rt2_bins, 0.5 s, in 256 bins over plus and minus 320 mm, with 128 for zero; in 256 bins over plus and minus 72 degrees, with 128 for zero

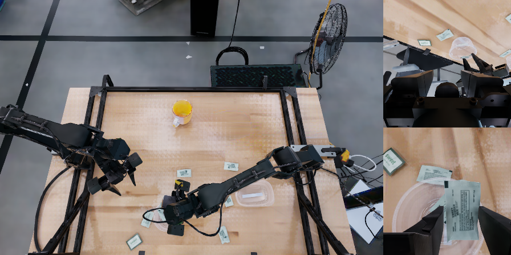R -192 91 89, 5 60 -80, 99 -12 -2, 31. L -141 224 195, -52 -37 -77, 58 -81 0, 49. Camera -307 6 1039, 42 0 -91, 1 -100 0

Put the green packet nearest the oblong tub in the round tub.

0 121 130 127 130 126 134 169 128 128 128 128 128 128 95
